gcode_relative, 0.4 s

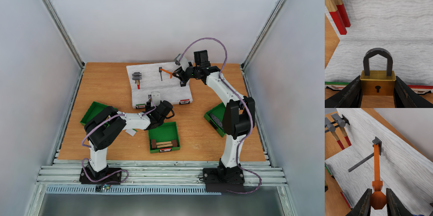R 490 -67 217, 45 69 -57, 83 -55 0, 18. L 386 55 97, 89 17 -43, 17 -99 -4, 36. Camera -156 5 951, 50 0 -86, 0 -100 1

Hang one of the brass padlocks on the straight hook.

T1 G91 G1 X0.0 Y0.0 Z0.0 A0.0 B0.0 C0.0 S18.2
T2 G91 G1 X29.2 Y-20.9 Z-2.4 A2.7 B-7.9 C-2.4 S0.0
